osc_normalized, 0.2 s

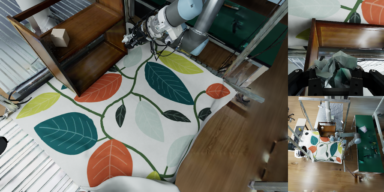R 313 -100 192, 8 -65 -75, 99 12 1, 43. Camera 774 312 756, -41 -26 -87, -61 79 5

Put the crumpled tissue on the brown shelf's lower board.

[0.142, -0.257, -0.171, -0.052, -0.013, -0.003, 0.91]
